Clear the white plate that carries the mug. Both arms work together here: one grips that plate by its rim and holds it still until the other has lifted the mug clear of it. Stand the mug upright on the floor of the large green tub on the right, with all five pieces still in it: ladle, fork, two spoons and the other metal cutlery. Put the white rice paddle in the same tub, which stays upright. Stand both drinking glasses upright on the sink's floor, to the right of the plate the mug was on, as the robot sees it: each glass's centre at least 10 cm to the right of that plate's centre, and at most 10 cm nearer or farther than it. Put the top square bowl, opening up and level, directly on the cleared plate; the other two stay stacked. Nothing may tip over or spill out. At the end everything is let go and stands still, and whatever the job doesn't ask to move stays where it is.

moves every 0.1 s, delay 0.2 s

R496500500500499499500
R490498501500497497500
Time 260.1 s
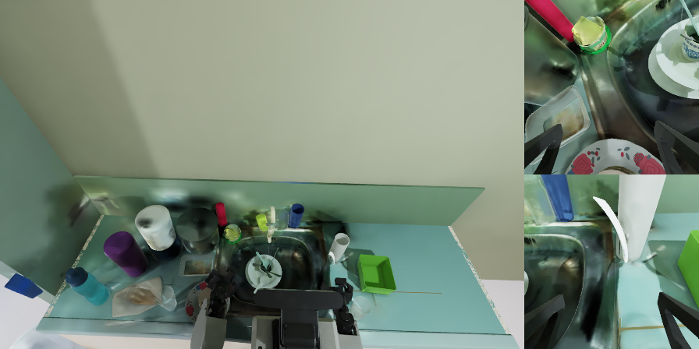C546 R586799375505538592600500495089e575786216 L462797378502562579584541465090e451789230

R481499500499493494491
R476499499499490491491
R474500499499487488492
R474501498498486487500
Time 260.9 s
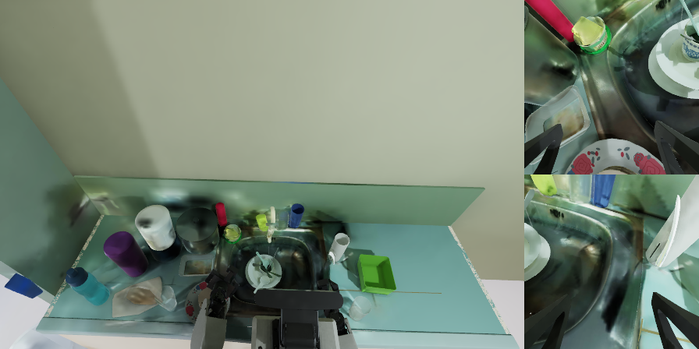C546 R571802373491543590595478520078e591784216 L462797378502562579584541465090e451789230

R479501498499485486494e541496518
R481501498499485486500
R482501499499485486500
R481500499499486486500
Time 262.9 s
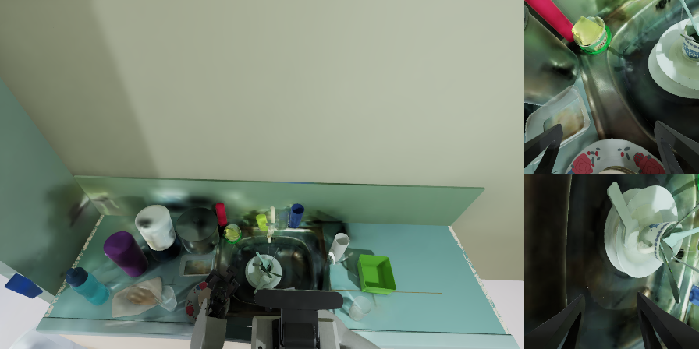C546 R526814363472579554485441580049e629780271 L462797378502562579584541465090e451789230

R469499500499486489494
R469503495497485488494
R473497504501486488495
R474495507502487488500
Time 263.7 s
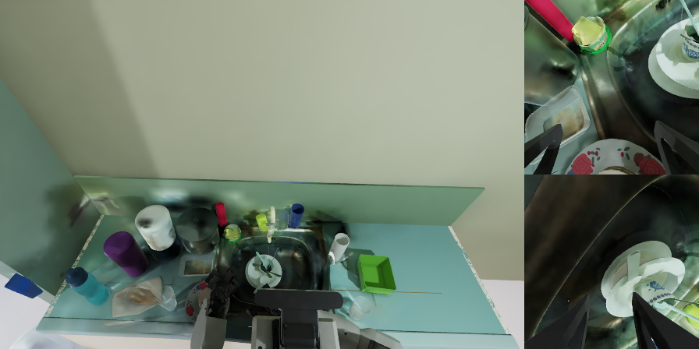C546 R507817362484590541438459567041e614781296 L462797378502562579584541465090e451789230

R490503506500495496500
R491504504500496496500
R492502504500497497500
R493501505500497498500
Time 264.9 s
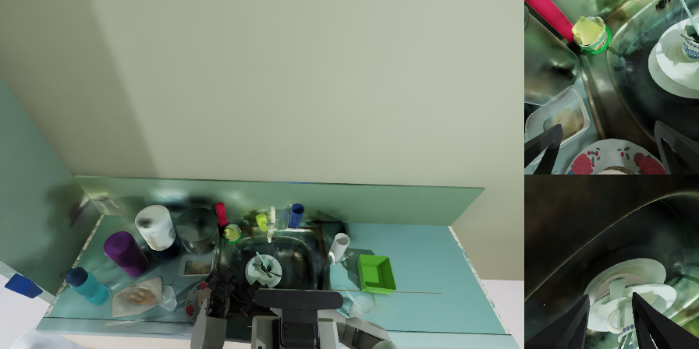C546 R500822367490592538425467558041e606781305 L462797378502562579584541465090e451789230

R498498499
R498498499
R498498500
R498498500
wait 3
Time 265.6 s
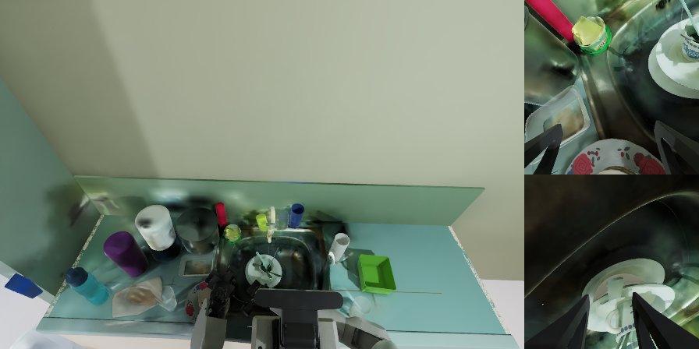C546 R500822368489592538425467558041e605781305 L462797378502562579584541465090e451789230

hold
R499502501
R499505503
R497510505500499500500
R496514506499499501500
R496515506
R497514506
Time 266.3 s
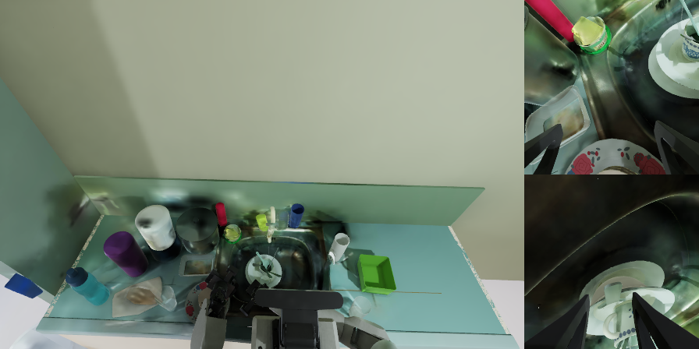C546 R499824369489592538425467557041e604781305 L462797378502562579584541465090e451789230

R498510504
R499507502
R499504501500499500460
R499502500500499500460
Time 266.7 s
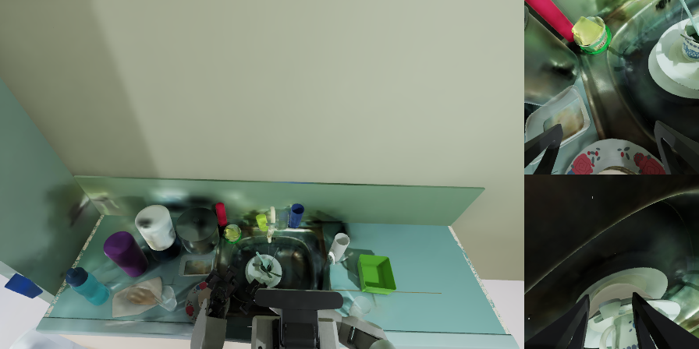C546 R498829371488592538425467557041e603781305 L462797378502562579584541465090e451789230

R500501500500500500475
R500501499500500500483
R500501499500500500483
R500500500500500500483
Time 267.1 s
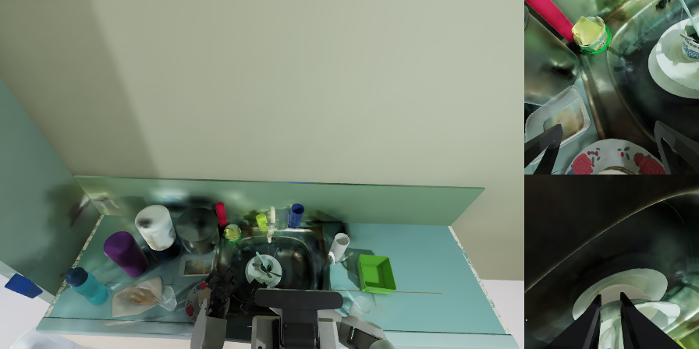C546 R498829372488592537424467556018e603781305 L462797378502562579584541465090e451789230

R499499498
R499498496
R496494491
R494491486
R493487483
R493485482
R500481485
R506478488
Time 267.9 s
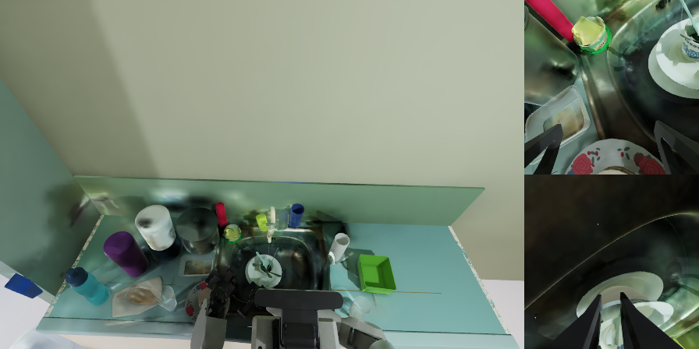C546 R496826366488592537424468556018e602781305 L462797378502562579584541465090e451789230

R513476494
R520478499
R519483502
R514487504
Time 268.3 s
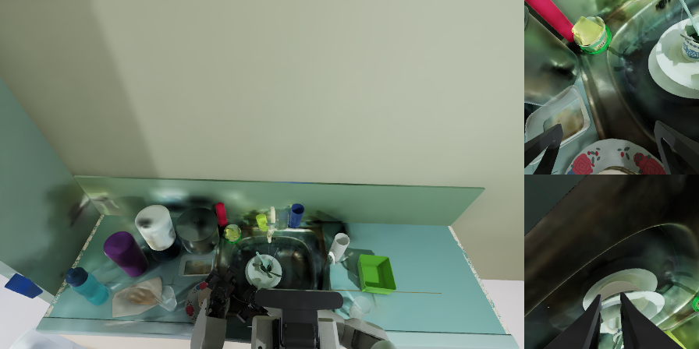C546 R497818361487592536424468556018e605781305 L462797378502562579584541465090e451789230

R507493502e508494507
R503497501e505495506
R502497503
R502498502
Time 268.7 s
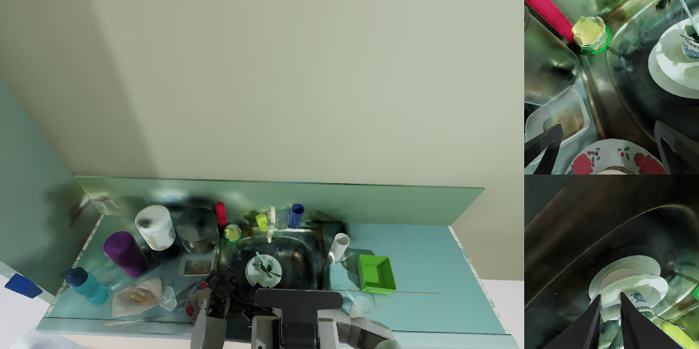C546 R502814361488592537424468556018e609779305 L462797378502562579584541465090e451789230

hold
R501499501
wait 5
R506498501499501500490
R512497502499502500490
R524494505498505500490
R533493506498507500490 Le518502500
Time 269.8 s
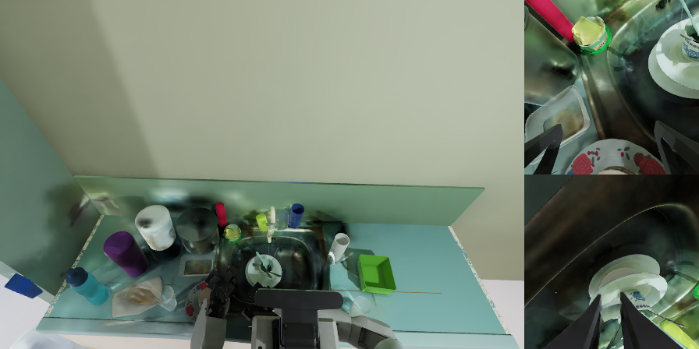C546 R502813361488592536424468557018e611778306 L462797378502562579584541465090e452789230

R538492506498507500490 Le523503500
R539494503497507500490e531486498
R538495502496507500490e531484498 L503500500
R538492505497506500490
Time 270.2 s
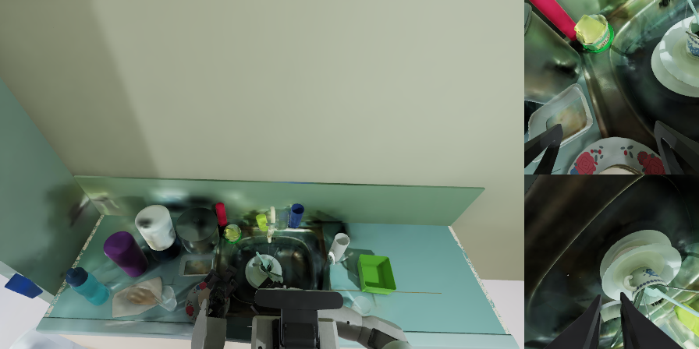C546 R516808364490593534431469565018e620774305 L462797378502562579585541466090e456789230

R538489509499507500490 L499501500500502502500e520501499
R537491507498507500490 L502502499501503503500e522501498
R537494504497507500490 L509505498501505504494
R537494503497507500490e529480497 L516509496501509506494
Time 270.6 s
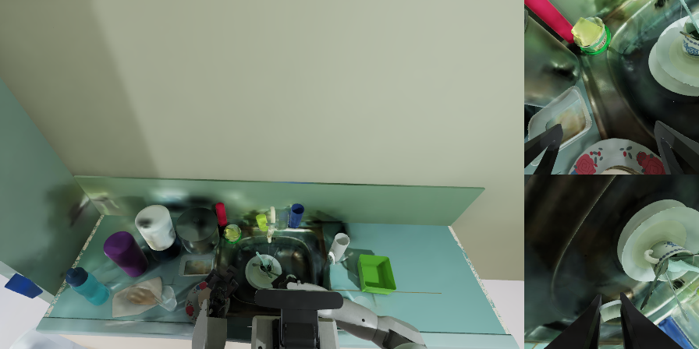C546 R529805366492594533437470571018e630769303 L461797378502561579582544464090e457789229

R537494502497507499490e529478497 L514514494501512510490e487495490
R539491506498506499490 L513515493501514512493e484495490
R538488510499507500490 L516516493501515512490
R536491506497507500490 L519515493501515512494
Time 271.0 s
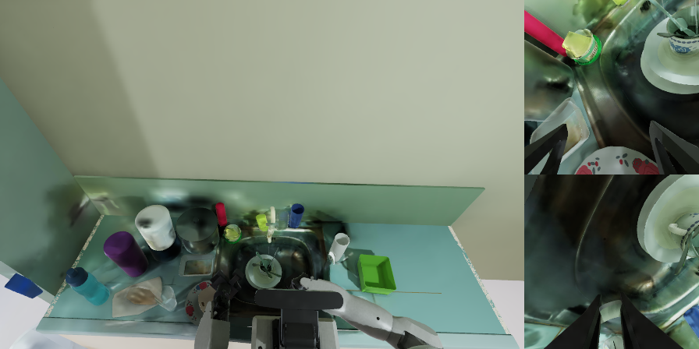C546 R543802366495596528444474579018e640763301 L467799377506559581572553456078e456788227

R537493503497507500490e525478493 L515515493502515513490
R537494503497506500490e526476492 L515514493502515513493
R539492505498506499490 L515515493501514513489
R539489509499507499490 L516514494502514513493
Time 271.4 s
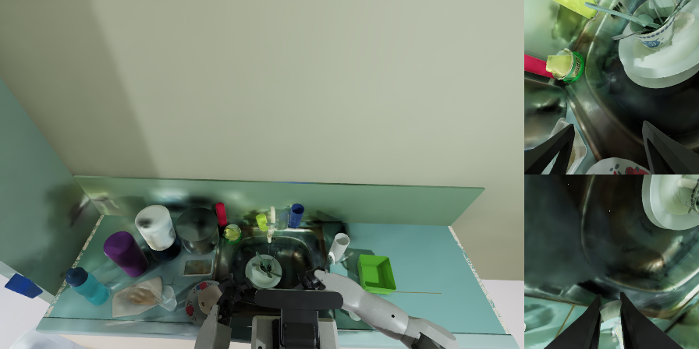C546 R556798369496597525452476585018e649756298 L475804375514558580552565444064e446786226

R537490507498507500490 L516513495502515513489
R537492504497507500490 L515513495502515513493
R537494503497507500490 L514511497503515513490
R537495504497507500490e520476490 L515511497503515513494
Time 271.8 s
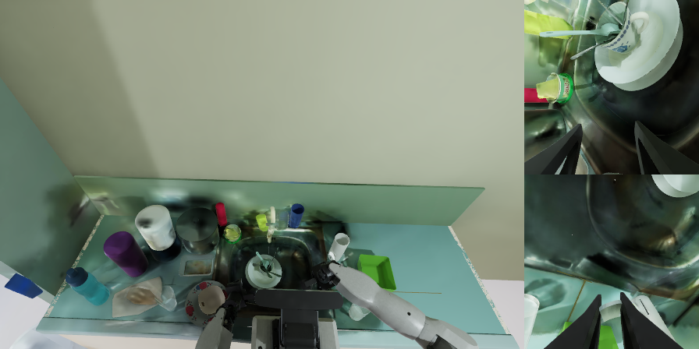C546 R571793372498597523460478589018e658747294 L482810372520558579527574438049e436784227

R538496505497508499490e519475491 L515511497502515513489
R540495506497508499490 L515511498502514513493
R539493509498508500490 L514511500503513512490
R539495509497509500490 L514511501502512510494
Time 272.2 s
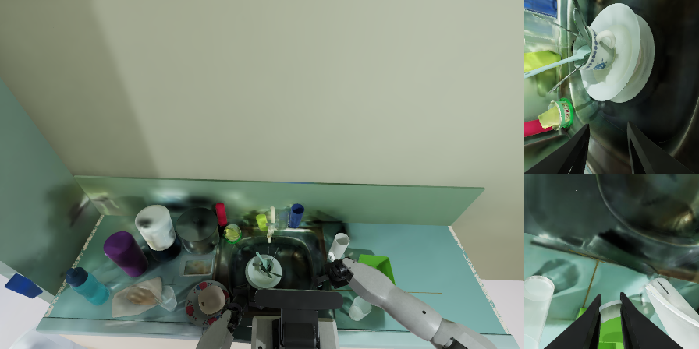C546 R584791372499598518469483594018e664739290 L489814370527559576501579439035e427782231

R539500506496509499490 L511512504501510508500
R538501505495509500490 L509510507502507507500
R538500506496509500490 L506508508502505505500
R539500508496510500490 L507507507501504504500
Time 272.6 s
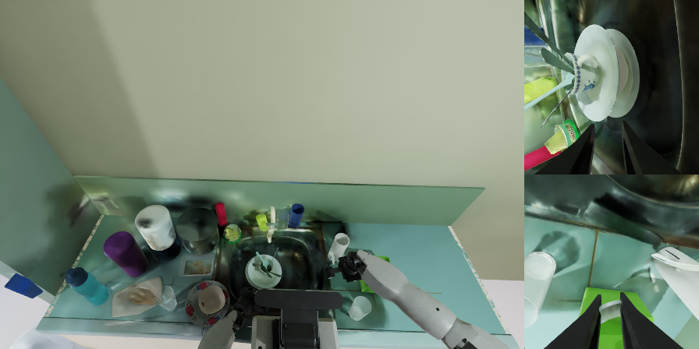C546 R599788376501599515481486597018e669732286 L495819370531560573482580442027e422782236

R538500507496510500490 L505507506500503503500
R538500507496510500490 L505506507500502503500
R537503507496509500490 L504505506
R538506507496509500490 L505504505501502502500
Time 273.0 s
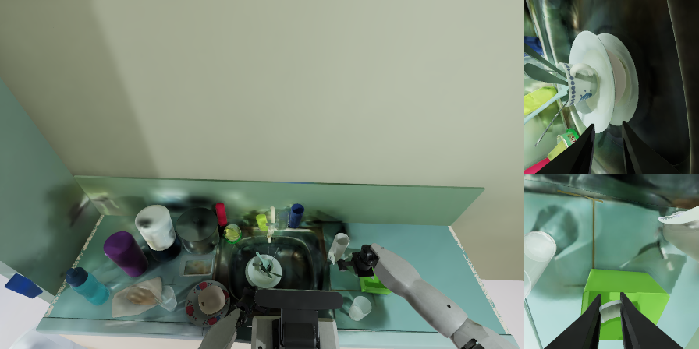C546 R613787379501600509495491599018e672728284 L497822372532561572475579444027e422783240

R534515505496508500490 L505504504
R530522503497506500490 L505505504500502502500
R521531500498504501490 L504504505
R514536498498502501490 L504502505500502502500
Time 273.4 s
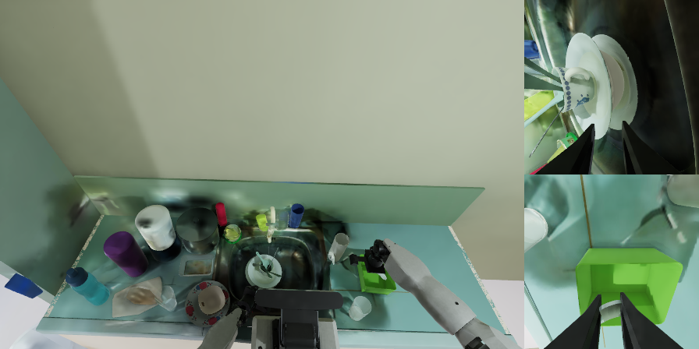C546 R627789382502600505507495600018e673726282 L498825373532562572472579445027e422783243

R507539495 L504500503
R502541495 L503499502
R500536493
R498530492
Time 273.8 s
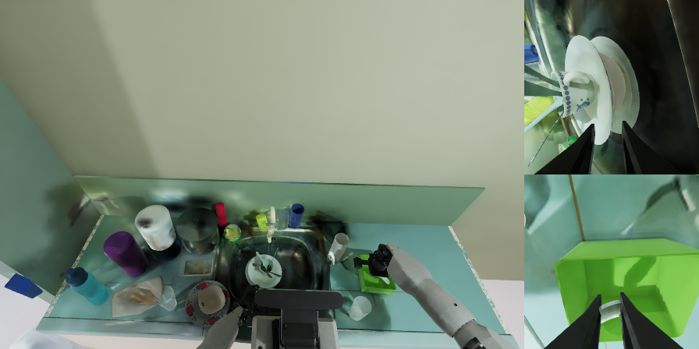C546 R633802382501600504510496599018e672728281 L499825374533562572470579446027e422784244

R499519495 L502500501
R500513497
R501507498500500499514
R500504499500500499511
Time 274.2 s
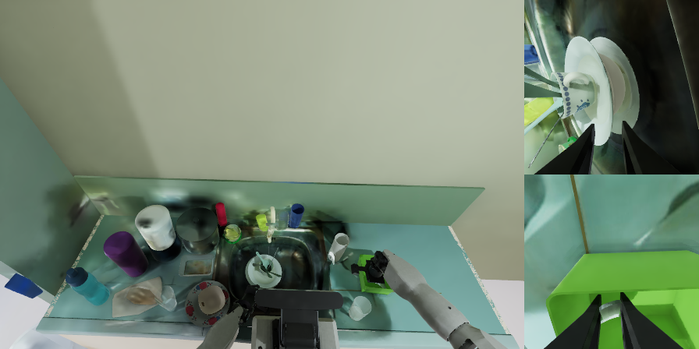C546 R632811380500600503510497599018e670732280 L500825374533562571469578446027e423784244

R500503499500500500509
R499503499
R499503498
R500503498
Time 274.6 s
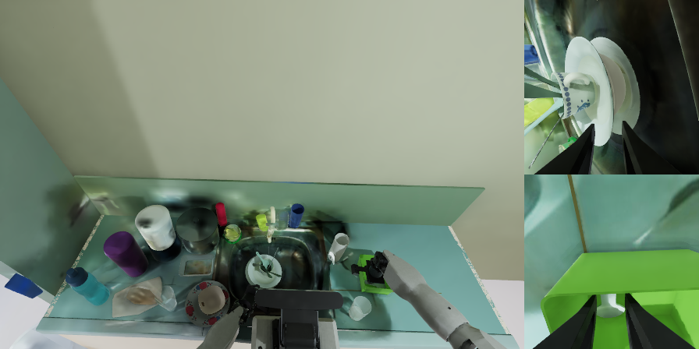C546 R633812380501600503510497599027e670732280 L500825374532562571469578446027e423784244

R499499499
R499495500
R500486501
R501478502
